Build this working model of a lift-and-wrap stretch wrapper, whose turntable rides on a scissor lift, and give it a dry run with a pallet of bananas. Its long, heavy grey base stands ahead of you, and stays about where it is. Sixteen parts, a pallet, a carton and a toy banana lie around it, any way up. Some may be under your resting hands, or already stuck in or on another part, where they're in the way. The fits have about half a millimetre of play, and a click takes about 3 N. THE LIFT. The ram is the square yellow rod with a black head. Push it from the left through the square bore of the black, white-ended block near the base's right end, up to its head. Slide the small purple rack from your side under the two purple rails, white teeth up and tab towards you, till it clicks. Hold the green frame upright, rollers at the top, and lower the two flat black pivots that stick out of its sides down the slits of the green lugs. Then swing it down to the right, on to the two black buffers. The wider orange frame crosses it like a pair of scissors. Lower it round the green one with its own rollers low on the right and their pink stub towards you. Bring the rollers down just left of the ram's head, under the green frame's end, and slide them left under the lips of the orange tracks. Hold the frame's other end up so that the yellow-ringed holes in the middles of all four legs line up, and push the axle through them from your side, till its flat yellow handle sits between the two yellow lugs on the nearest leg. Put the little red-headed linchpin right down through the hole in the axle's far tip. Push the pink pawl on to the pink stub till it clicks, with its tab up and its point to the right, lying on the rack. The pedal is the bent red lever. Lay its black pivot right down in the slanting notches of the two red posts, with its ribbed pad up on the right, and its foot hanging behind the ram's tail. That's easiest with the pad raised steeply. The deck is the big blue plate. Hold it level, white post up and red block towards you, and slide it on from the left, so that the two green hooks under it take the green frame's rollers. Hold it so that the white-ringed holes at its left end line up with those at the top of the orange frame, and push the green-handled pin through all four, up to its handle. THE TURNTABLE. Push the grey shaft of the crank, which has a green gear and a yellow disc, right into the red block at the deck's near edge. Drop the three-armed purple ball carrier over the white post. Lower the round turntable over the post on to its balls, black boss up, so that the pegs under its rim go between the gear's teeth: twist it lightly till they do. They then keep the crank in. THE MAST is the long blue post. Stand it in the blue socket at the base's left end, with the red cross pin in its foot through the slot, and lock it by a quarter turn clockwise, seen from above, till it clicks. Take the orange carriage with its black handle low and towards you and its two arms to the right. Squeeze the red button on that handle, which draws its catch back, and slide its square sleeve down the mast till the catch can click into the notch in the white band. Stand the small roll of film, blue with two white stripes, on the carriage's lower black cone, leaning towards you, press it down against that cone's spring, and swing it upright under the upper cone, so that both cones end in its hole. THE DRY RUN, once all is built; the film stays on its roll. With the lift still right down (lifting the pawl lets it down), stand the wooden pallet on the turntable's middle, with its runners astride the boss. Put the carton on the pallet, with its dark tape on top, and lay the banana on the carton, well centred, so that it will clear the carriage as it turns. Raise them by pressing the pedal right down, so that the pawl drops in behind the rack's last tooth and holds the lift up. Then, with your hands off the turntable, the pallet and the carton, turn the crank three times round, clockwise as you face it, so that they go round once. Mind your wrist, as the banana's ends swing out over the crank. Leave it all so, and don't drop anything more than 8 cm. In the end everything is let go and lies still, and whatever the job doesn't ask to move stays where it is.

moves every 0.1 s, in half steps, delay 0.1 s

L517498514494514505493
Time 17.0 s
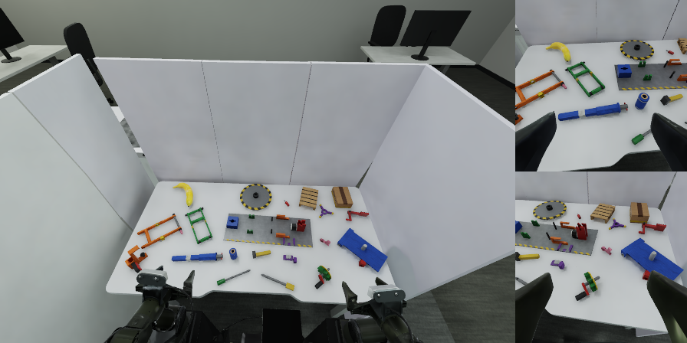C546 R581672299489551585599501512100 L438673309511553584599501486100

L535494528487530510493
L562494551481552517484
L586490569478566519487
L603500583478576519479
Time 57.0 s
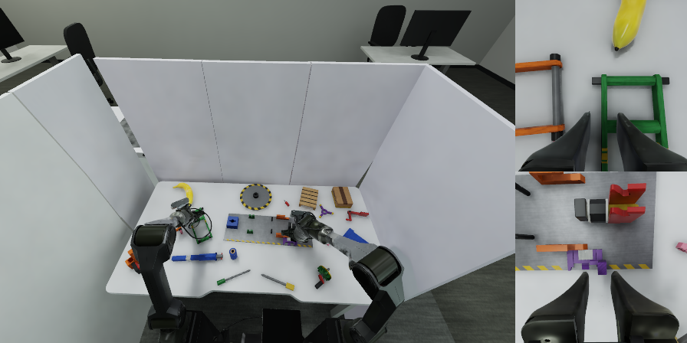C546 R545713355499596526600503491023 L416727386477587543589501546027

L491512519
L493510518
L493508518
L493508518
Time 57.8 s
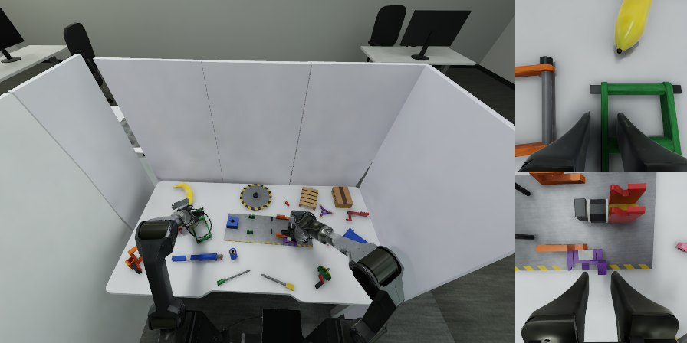C546 R545713355499596526600503491023 L415731389477587543589501546027

L497496508503498501474
L497496508503498501487
L498496505503500501494
L498496505500500500494
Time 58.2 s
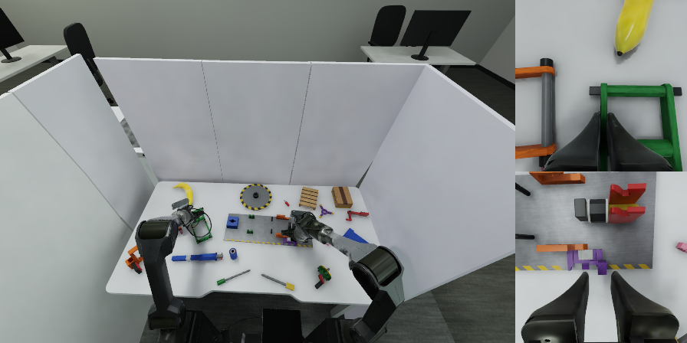C546 R545713355499596526600503491023 L415731389477587544589501546007

L500498504500500500494
hold
hold
hold
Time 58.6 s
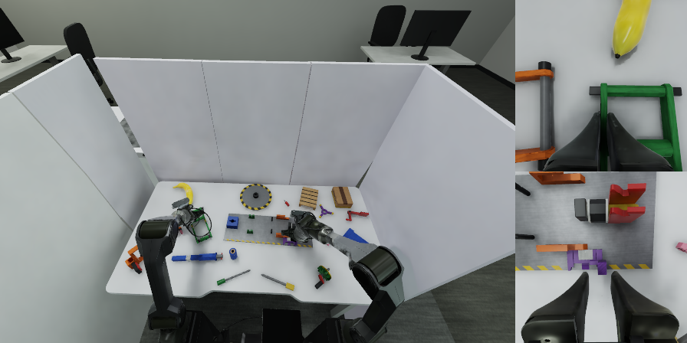C546 R545713355499596526600503491023 L415731390477587544589501545007

hold
L504472498
L510446498501500497494
L545430493502492484494
L576426488504482470494
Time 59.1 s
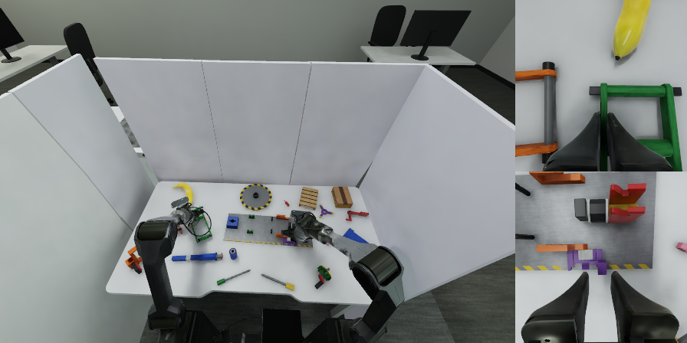C546 R545713355499596526600503491023 L416727389477587543588499547007

R498490496498514510506 L620434479503474453494
R499480492495530518506 L645444470503470442494
R491464484489550534515 L657446465498472437494
R486452478482566543513 L660444461497476435494
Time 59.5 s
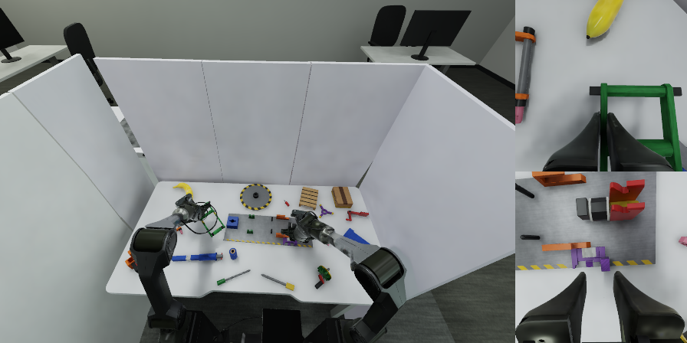C546 R544710354495597525598510481034 L436716386495591542575475562007

R476440476479572551519 L659446453491480436494
R470432476476574554513 L658448447488482435494
R464424479473572558519 L655454435482486436494
R461418480472570561513 L654460427479488437494
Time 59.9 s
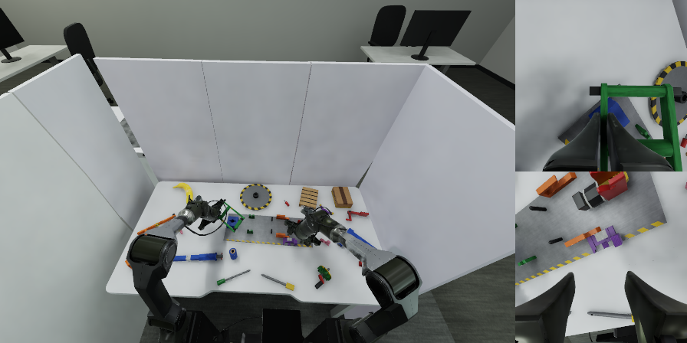C546 R540701350478596519580529447055 L459709380519590539557458571007

R456408480471564563520 L649466416472490438494
R454400481469562564514 L645468409468490438494
R455386483467558567519 L641464404463490438494
R455376483466554570513 L640458402463490438494
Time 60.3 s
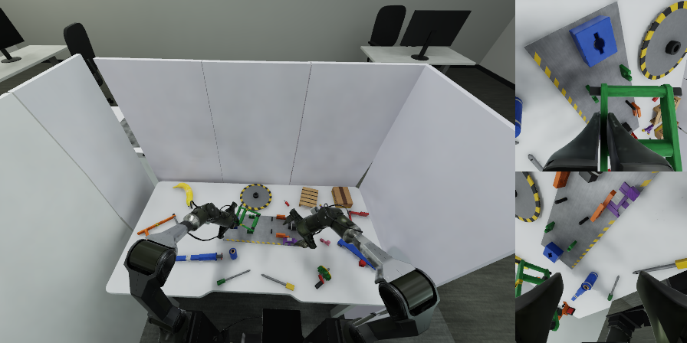C546 R533686347453586519543541419081 L482704367547584528535453581007

R459364481465548573506 L634446403461492437494
R461356482467542574500 L630436403460492435494
R471378484473532562500 L604438419465492446494
R479402487478524549500 L581444435471494456494
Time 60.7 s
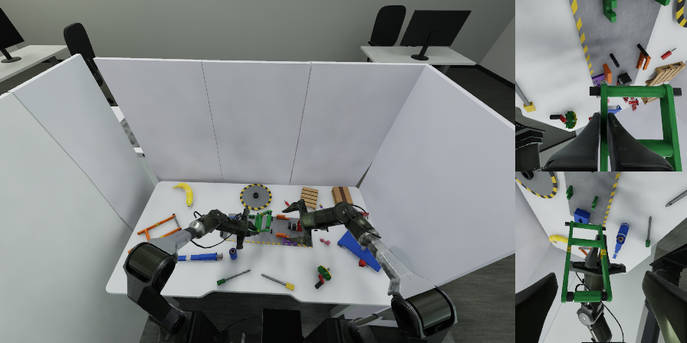C546 R527664344428566522504535406090 L504697353571568516514464592007

R490444493484514529500 L546462462483496472494
R497474499491508515500 L521480478492500486494
R501494502496504506500 L507490486498502495494
R502500504 L503494488
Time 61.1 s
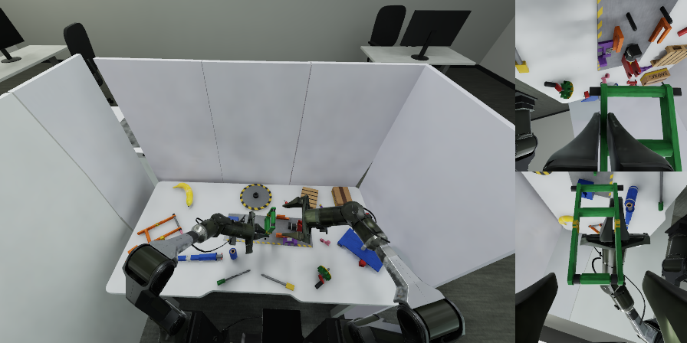C546 R525655343419555523492528405090 L511692348580559513505471596007

R503502503 L501494488
R503504503 L501494488
R503504503 L502496490
R501504502 L501498493
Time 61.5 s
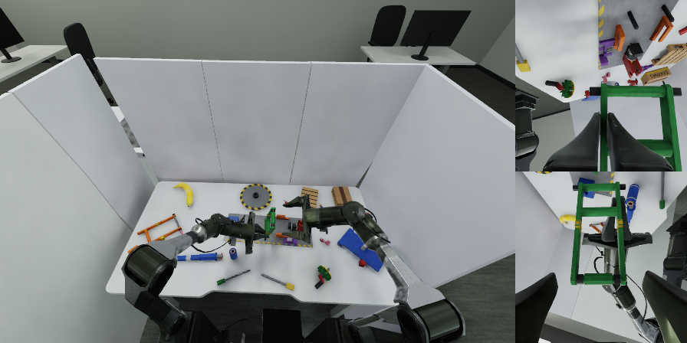C546 R525654343419554524491528404090 L512691348580558513506471596007

L503498497
L502500499
hold
hold
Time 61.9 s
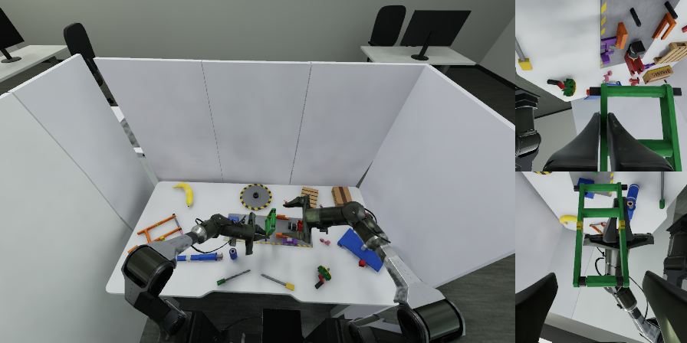C546 R525655343419554524490528404090 L512691347580558512507471596007

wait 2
R479514503498498501500
R465524505499496503500
R461526506
R463528510
R466524511498500501500
R470522511
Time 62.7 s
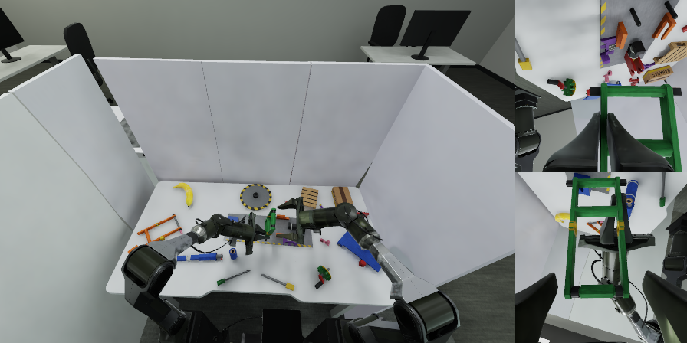C546 R520658343418553522492527404090 L512691347581558512507471596007

R475518509
R479516507
R479514507
R479516507
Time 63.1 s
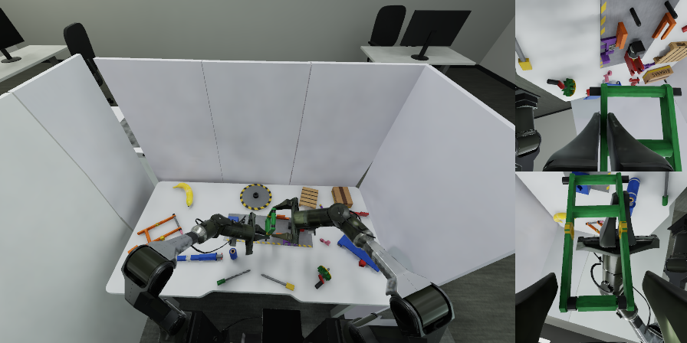C546 R516660344418553521492526404090 L512691347581558512507471596007

R481516506
R484514507
R487510506
R491508504
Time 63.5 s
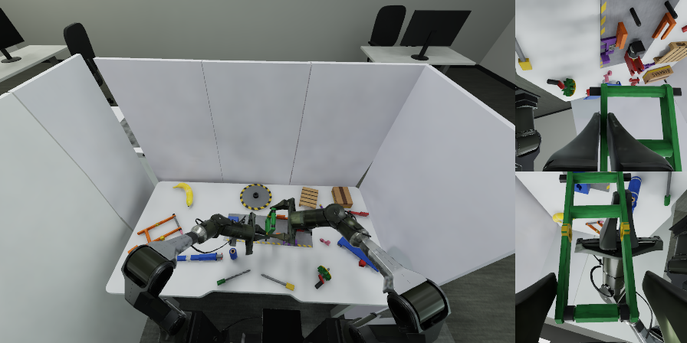C546 R514662345418553521492526404090 L512691347581558512507471596007

R495506502500498500472
R495504502500500500472
R494506501500498500485
R496506500500498500489
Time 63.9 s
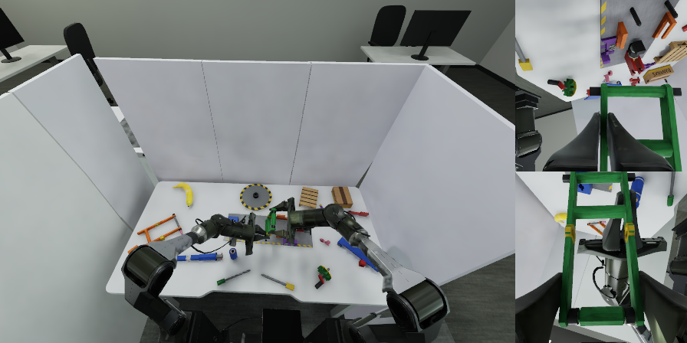C546 R514662346418552522491527404074 L512691347581558512507471595007

R496506500500498500489
R496506500500498500489
R497504499
R497504499
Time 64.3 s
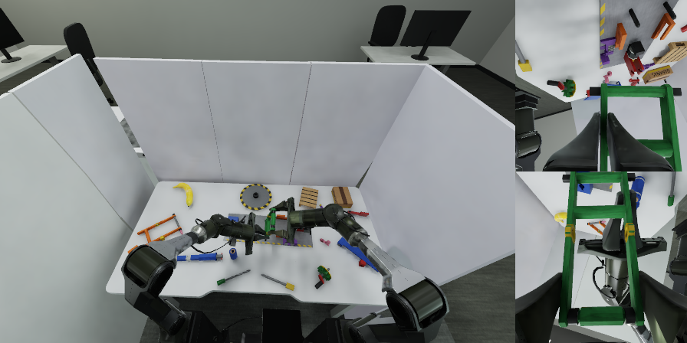C546 R513662346418552522491527404074 L512691347580558512507471595007

R497504499
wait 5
L502498499499500498516
L502498499499500498516
L501498497500500500512
R500500496
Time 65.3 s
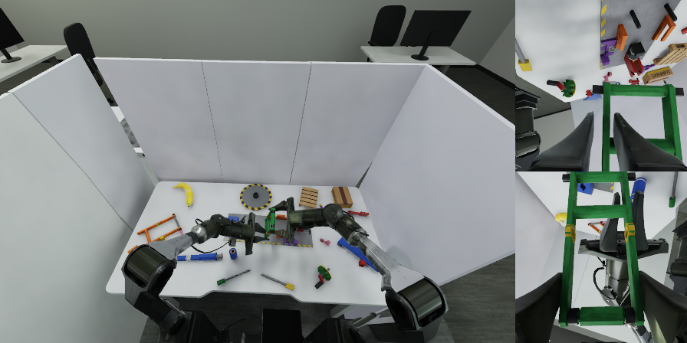C546 R513663346418552523491528404074 L512691347580558512506472596021

R500500496
R500500496
R500500496
R500498496 L482488499
R500500496 L464476498
L447464495
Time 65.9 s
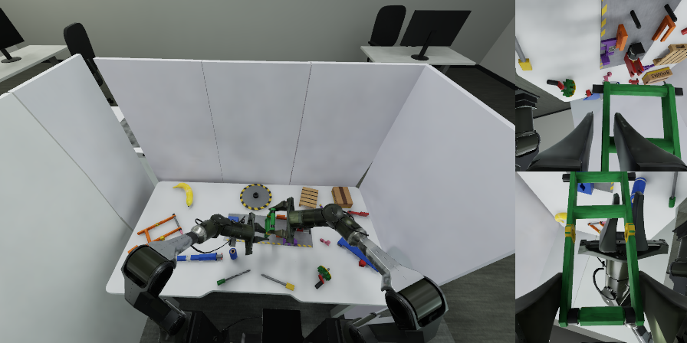C546 R513663346418552522492528404074 L511690347580558512506472596021

L436460489
R502496505 L437472491
R502494505 L442484493498498505500
R503494507 L459502496496498506500
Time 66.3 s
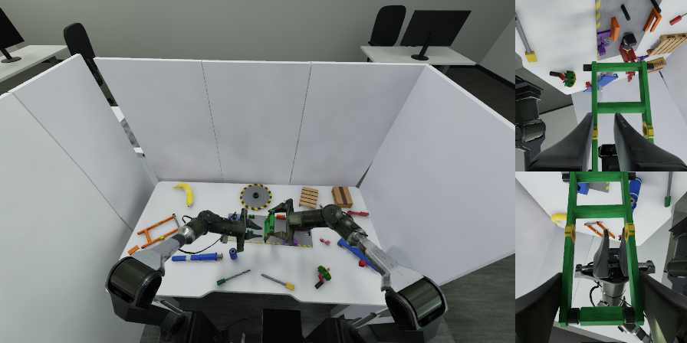C546 R513664345417553521493526404074 L503681346582555512507469595021

R502494505 L472512497496496506500
R502494505 L482520499494496505500
R502494505 L485520500496496506500
R502494504 L486520502496496506500
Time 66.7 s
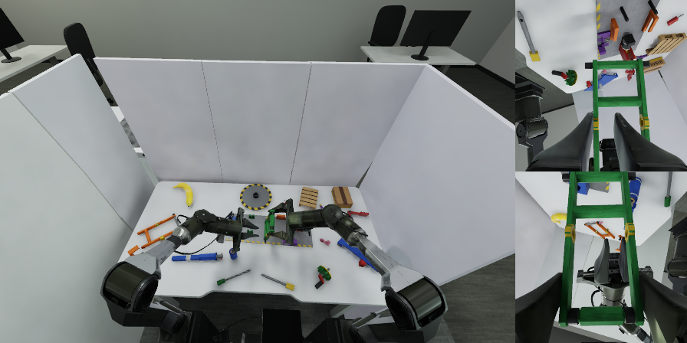C546 R513664345417553521493526404074 L502680345582555512507469595021

R502494504 L486520502496496506500
R501496502 L486516502495496504500
L491512504
L495506502
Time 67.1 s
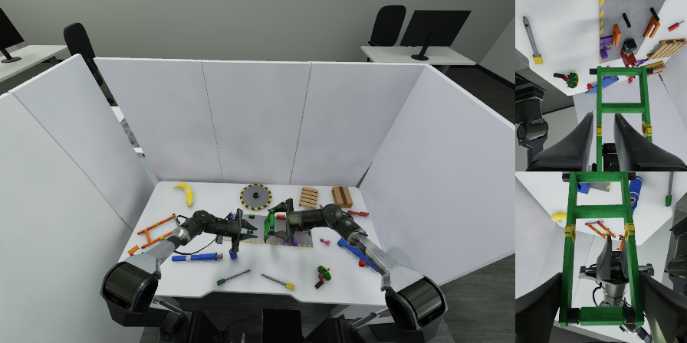C546 R513663345417552521493527404074 L500681345581557512506471595021

hold
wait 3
L480514520509500509500
L458526538516502517500
L425542562526502528500
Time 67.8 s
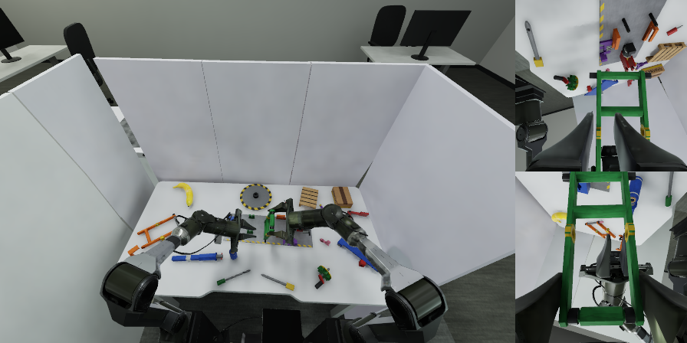C546 R513663345417552521493527404074 L498683346580559513506470595021

L404552580534504537500
L389554585537506543500
L381554582536508545500
L373552574532512547500
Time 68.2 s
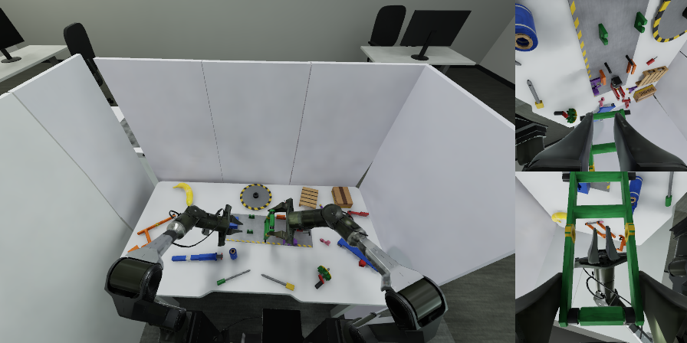C546 R513663345417552521493527404074 L482691357568570521515459590021

L368550568529512546500
L362546559526514548505
L360542554523516547505
L356540545519516548500
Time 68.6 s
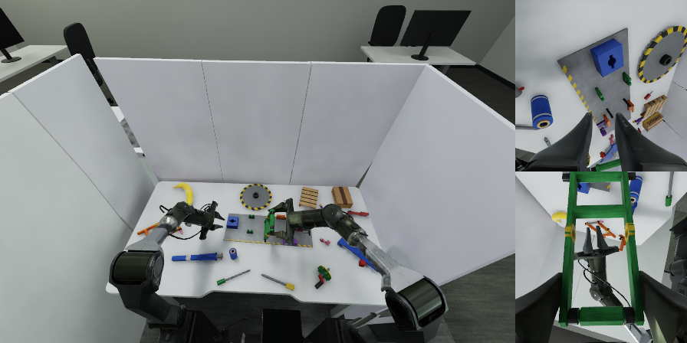C546 R513663345417552521493527404074 L461700367550582528531452582024

L353538539517518547500
L349536530512518547500
L349532524510520548500
L347530516508520547500
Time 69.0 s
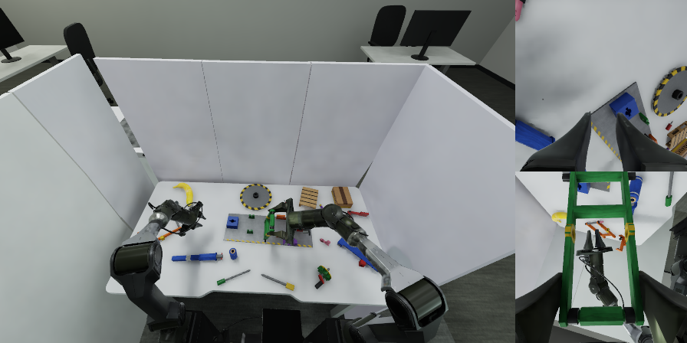C546 R513663345417552521493527404074 L434707372529591531551458575025

L346528509506522548500
R485502526493500499490 L344524500503522545500
R470504551488500499490 L345522492501522546500
R449520582480500496490 L346520483495522544500
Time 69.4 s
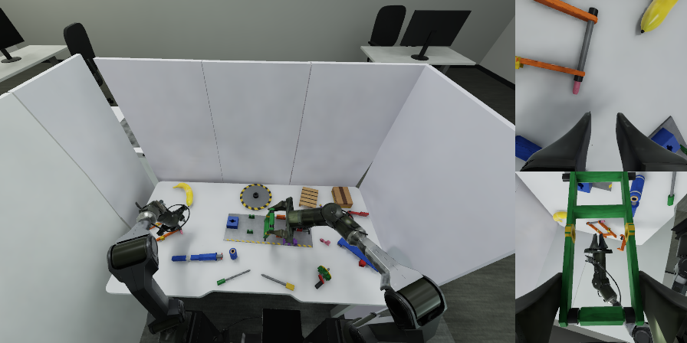C546 R512662348417552522492527404074 L412711371513595530565469569025

R435542599474498492490 L346518479494524544500
R428564603469498490490 L349514471490524542500
R427580601468498488490 L353512465489524540500
R433594589469500485490 L381508470491520533500
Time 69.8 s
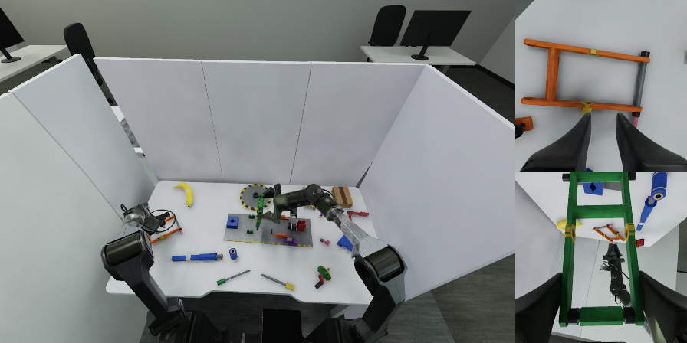C546 R502667365419557516491516402074 L388715366495597524577488562025

R437604581469502485490 L406506476492518526500
R454596554476502486490 L446502491496512515500
R470584531483500490490 L472498501500508509500
R484554509489498494490 L488496508502504505500
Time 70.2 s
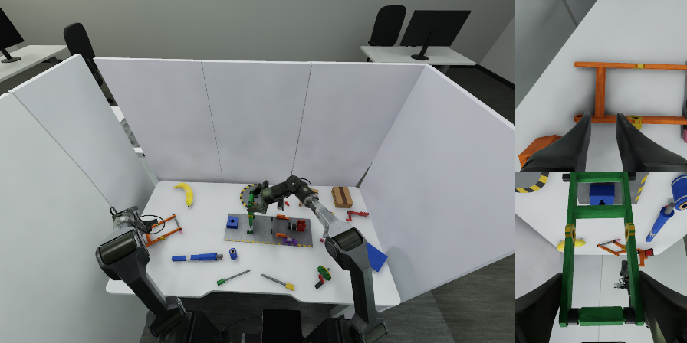C546 R493682379424564510490503401074 L375717361486597520583500556025

R488526499493498499490 L491496510502504504500
R493512494 L493496510
R495508494 L493496510
R494508492 L496496506
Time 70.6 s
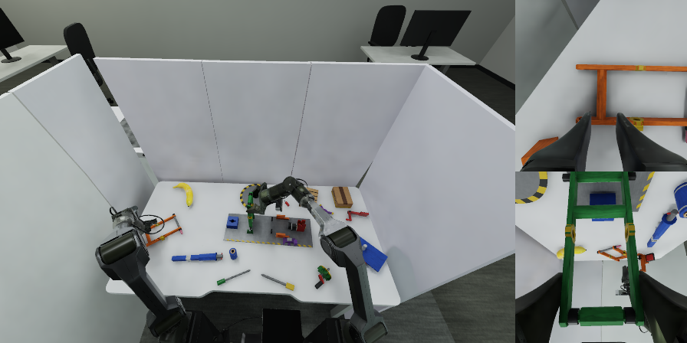C546 R492686381425565508490501401074 L374716362486597520583501556025

R492508493 L497498503
R495506494
R495506494
R497504497
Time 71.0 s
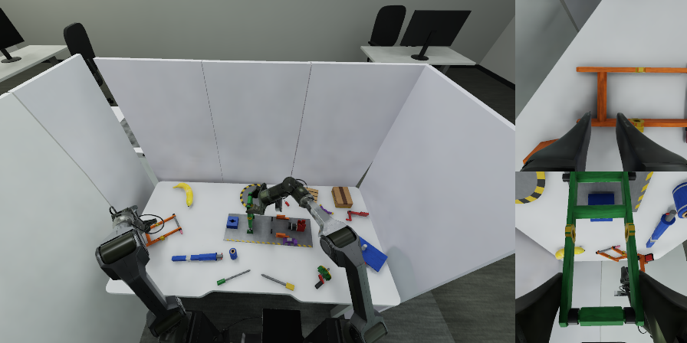C546 R492686380425566507490500400074 L374716362485597521584501555025

hold
hold
hold
hold
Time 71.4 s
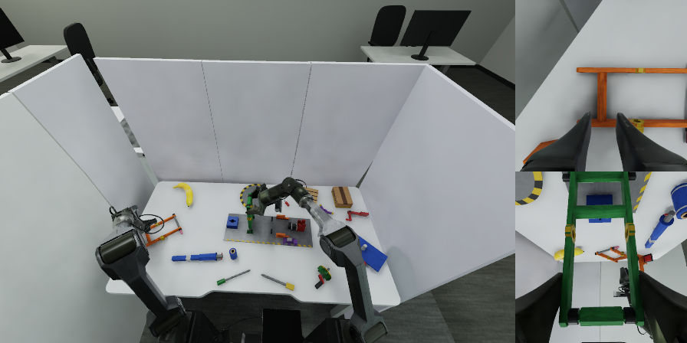C546 R492687380425566507491499400074 L374716362485597521584501555025

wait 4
R498502501
R496506502
R496504502
R499504503
hold
hold
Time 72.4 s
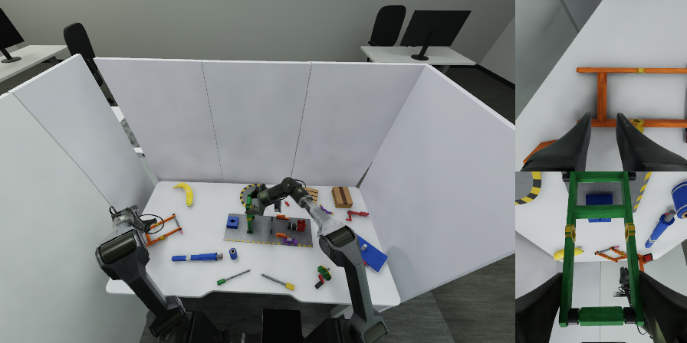C546 R491687380425566506491499400074 L374716362485597521584501555025

hold
R501506502
R501512502
R501514502
R501520502
R500526500
R503528501
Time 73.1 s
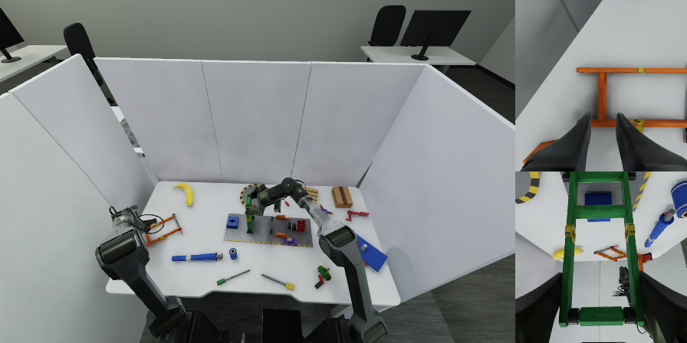C546 R491687380424565506491499400074 L374716362485597521584501555025

R503532501
R503538501
R503542501
R500500500500500500490
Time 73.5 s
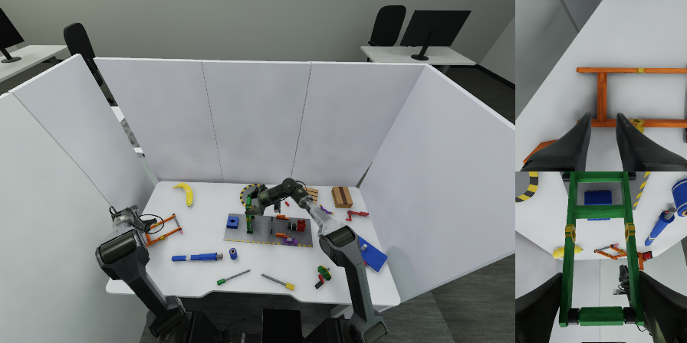C546 R491687380423564506491498400074 L374716362485597521584501555025

hold
R500504500
R501504502
R501504502
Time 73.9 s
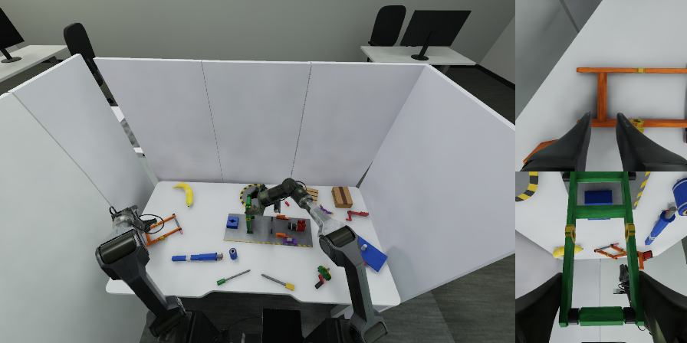C546 R491687380423563506491498400074 L374716362485597521584501555025

R501500502
R500496500
hold
hold
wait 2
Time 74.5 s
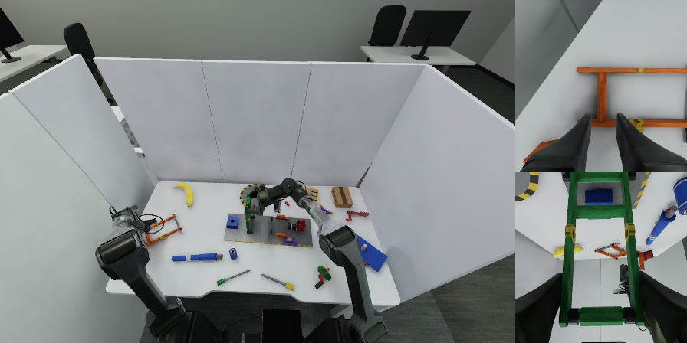C546 R490687380423564506491499400074 L374716362485597521584501555025

R508500503
R512502503
R518502505
R518504505
R515504504
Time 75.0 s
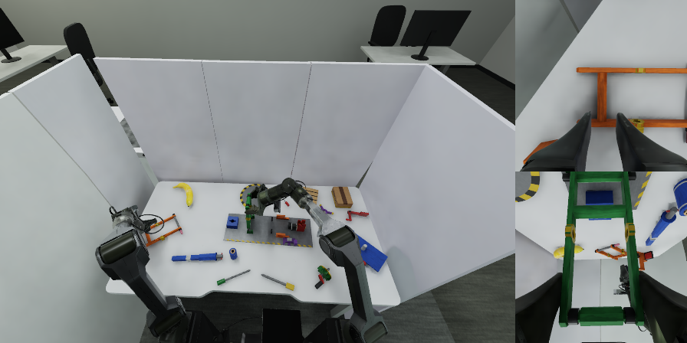C546 R491687380423564507491499400074 L374716362485597521584501555025

R512502501
R509502500
R509500500
R509500500
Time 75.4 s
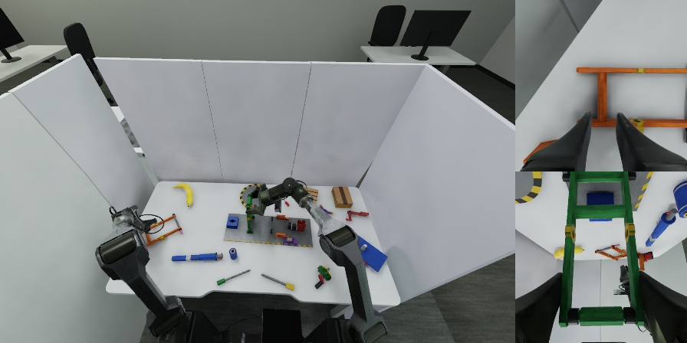C546 R491688380423564506491499400074 L374716362485597521584501555025

R507500501
R505498502
R500494500
R500494500
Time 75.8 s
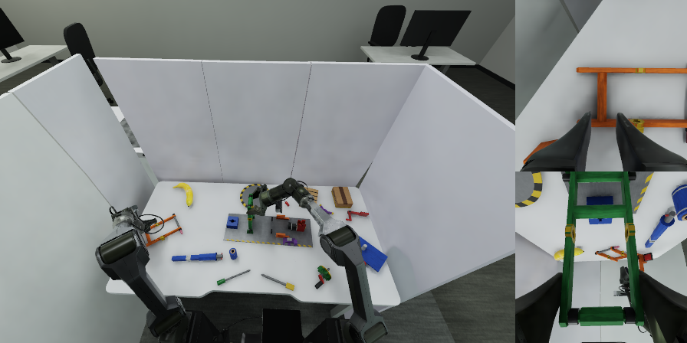C546 R493688380424564506491498400074 L374716362485597521584501555025

R500496500
R501496502
hold
hold
R496498500
R492500497
R492500497
R492500497
R494502496
R494500496
R494500496
R495502498
R495502498
R497500497
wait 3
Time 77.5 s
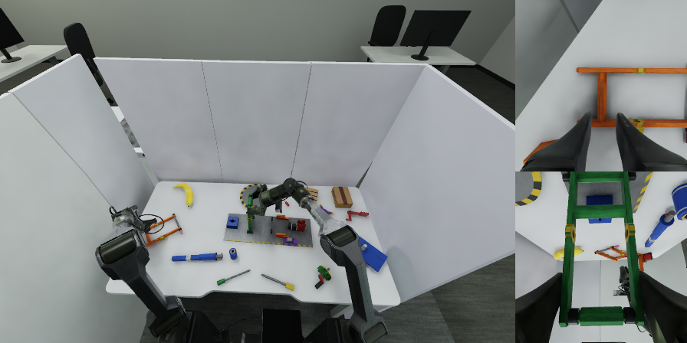C546 R492688380423564506491499400074 L374716362485597521584501555025

hold
R499502498
R498504496
R498502496
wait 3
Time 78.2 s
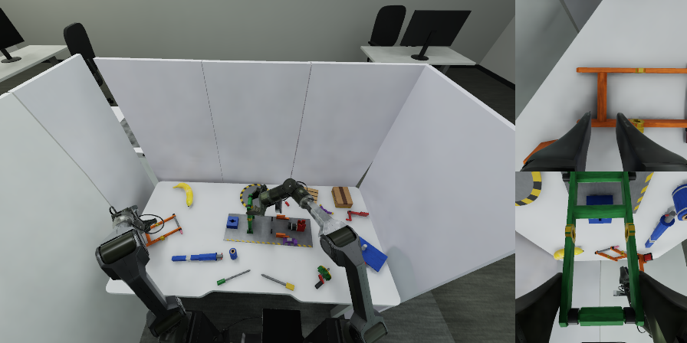C546 R492688380424564506491499400074 L374716362485597521584501555025

R499506498
R499514498
R500514500
R500516500
R500518500
R500518500
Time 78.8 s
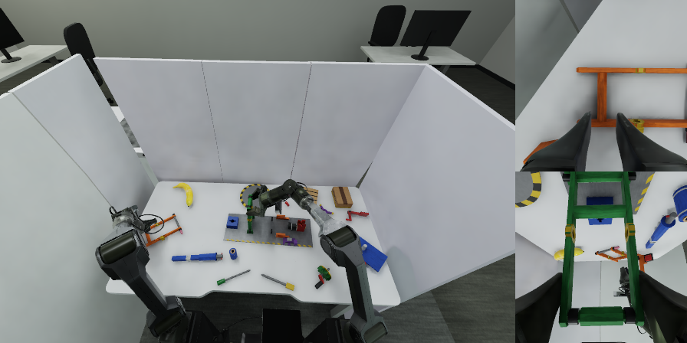C546 R492689380423564507491499400074 L374716362485597521584501555025

R500522500
R498524501
R499522503
R498520501
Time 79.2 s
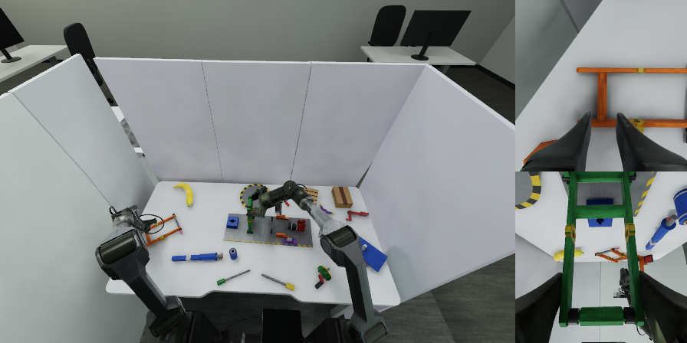C546 R492691380423564507491500400074 L374716362485597521584501555025

R498516501
R500516500
R500516500
R498516501
R498512501
